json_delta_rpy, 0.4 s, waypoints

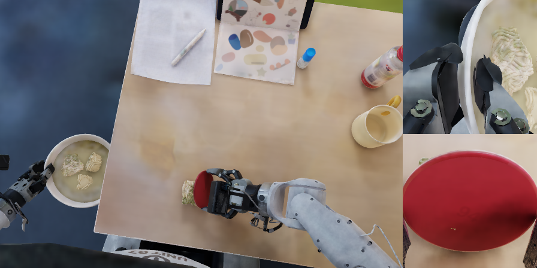R 231 -52 46, 2 86 -51, 100 -2 1, 87. L 231 393 -62, 75 -31 -59, 7 -84 54, 7. Camera 213 -41 920, 17 2 -98, 14 -99 0

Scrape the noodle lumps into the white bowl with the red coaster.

{"right": {"position": {"x": 0.6, "y": 80.8, "z": 3.4}, "rotation": {"roll": 0.6, "pitch": 0.0, "yaw": 0.1}, "grip": 0.67}, "left": {"position": {"x": 0.1, "y": 0.2, "z": 0.1}, "grip": 0.00}}
